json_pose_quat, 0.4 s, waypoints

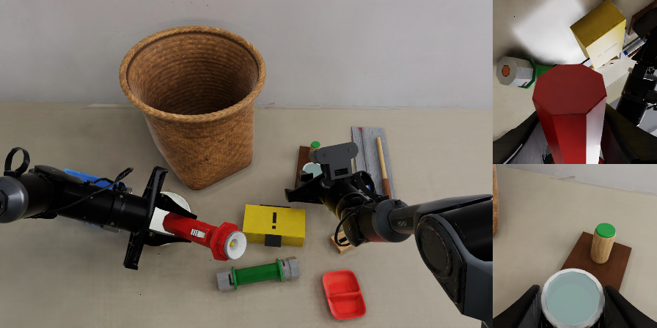R 497 -155 56, 82 23 -52, 27 -96 -1, 43. L 334 81 116, 7 -83 -55, 83 -26 49, 34. Camera -15 -27 723, 63 1 -78, 2 -100 0
{"right": {"position": [0.497, -0.155, 0.056], "rotation": [0.069, -0.865, -0.118, -0.484], "gripper": 0.043}, "left": {"position": [0.334, 0.081, 0.116], "rotation": [0.431, 0.768, 0.430, -0.197], "gripper": 0.034}}

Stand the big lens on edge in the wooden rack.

{"right": {"position": [0.491, -0.168, 0.080], "rotation": [0.107, -0.873, 0.014, -0.476], "gripper": 0.039}, "left": {"rotation": [0.431, 0.769, 0.429, -0.197], "gripper": 0.000}}
